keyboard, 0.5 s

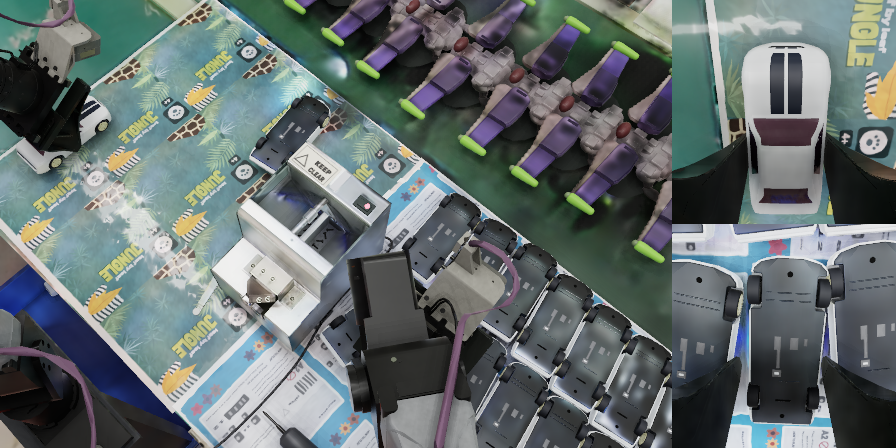R 90 717 144, 33 86 38, 76 -1 -65, 61. L -371 729 453, 31 89 32, 74 -2 -67, 52. Camera 758, 0 92 40, 100 0 0

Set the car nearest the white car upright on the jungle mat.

R> r2 x24 L> r2 w1 z16
